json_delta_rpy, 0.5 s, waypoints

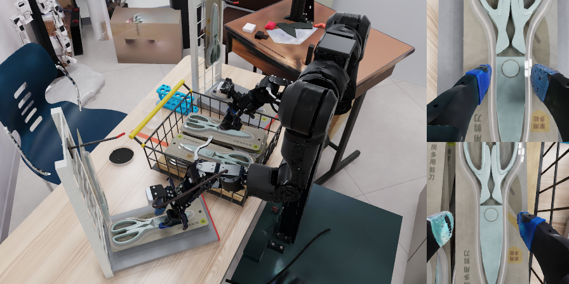R 275 -49 154, 61 8 -79, 13 -99 -1, 61. L 294 308 68, 45 45 -77, 73 -69 2, 38. Camera -96 742 965, 32 -62 -72, -89 -46 0

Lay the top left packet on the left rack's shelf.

{"right": {"position": {"x": -0.2, "y": 0.3, "z": -0.2}, "grip": 0.68}, "left": {"position": {"x": -4.3, "y": -0.5, "z": -24.2}, "rotation": {"roll": -0.5, "pitch": 0.7, "yaw": -0.1}, "grip": 0.54}}
